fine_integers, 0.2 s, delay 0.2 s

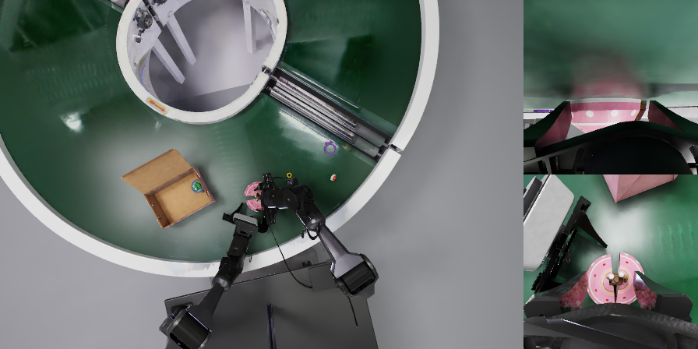R 343 -72 87, 7 51 -86, 99 -14 0, 59. L 308 -39 18, 74 -44 -51, 52 85 2, 79. Camera 380 -85 1189, 4 -2 -100, -26 -97 1
34299,-7227,8663,-20677,-17874,-5636,5902,30806,-3895,1850,5875,20361,-3039,7948

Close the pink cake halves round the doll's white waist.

35552,-7544,8770,-20671,-17875,-5636,5966,31305,-4665,2023,5449,20430,-2784,7954
